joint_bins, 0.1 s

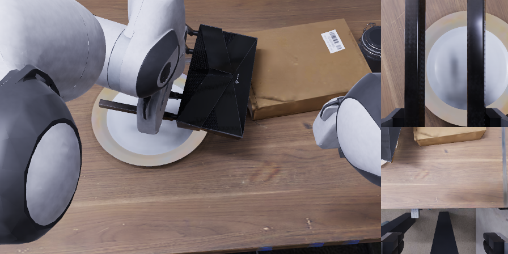R joints -1 -39 1 -159 0 121 46, 328 -252 307, 2 -1 -100, -2 -100 1, 78. L joints -5 24 -16 -117 10 139 -55, 553 47 136, -3 2 -100, 96 -29 -3, 67. Camera 20 40 879, 54 -5 -84, -9 -100 0

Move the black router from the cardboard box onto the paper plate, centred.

128 128 128 128 128 128 128 255 131 127 129 125 127 130 133 84
